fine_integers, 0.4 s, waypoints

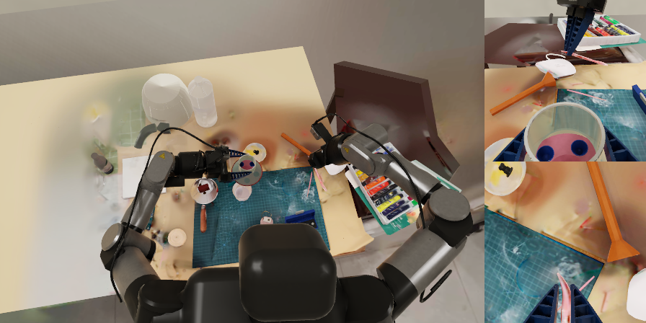R 473 -219 140, 24 31 -92, 51 -85 -15, 10. L 454 17 176, 12 -96 -26, -99 -12 0, 59. Camera 19 37 1217, 39 -1 -92, -3 -100 -1
47343,-21900,14006,-27636,-7265,-4676,1008,45428,1712,17557,14997,-13249,11572,5889

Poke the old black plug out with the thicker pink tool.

45137,-27827,6006,-30834,-5181,1082,0,41085,3462,17357,13316,-14356,10365,1739
